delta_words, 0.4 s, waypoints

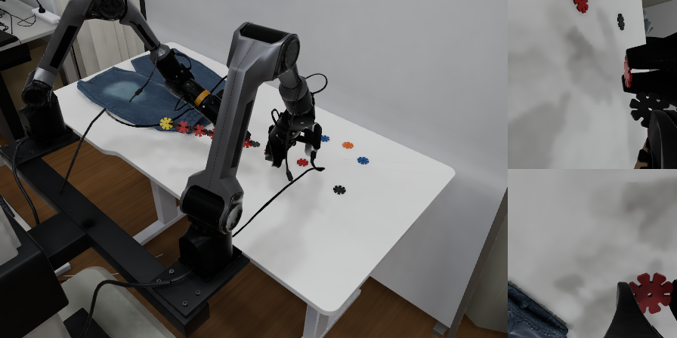R 46 717 898, -26 86 43, -15 40 -90, 31. L -25 684 921, 76 47 -46, 25 -85 -46, 2. Camera 794, 0 66 76, 100 0 0

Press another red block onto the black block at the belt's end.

R left 4 up 8 away 2 tipaway 1 close 31 L down 6 away 1 tipleft 1 close 2
